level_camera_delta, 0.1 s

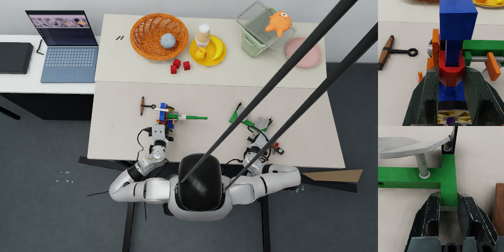R 337 1035 288, 45 50 74, 86 -1 -51, 16. L -102 963 325, 7 35 94, 100 -5 -6, 22. Camera 1046, 1 95 31, 100 -1 0

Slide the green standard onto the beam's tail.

R505454503501493490484 L496500501500509499478
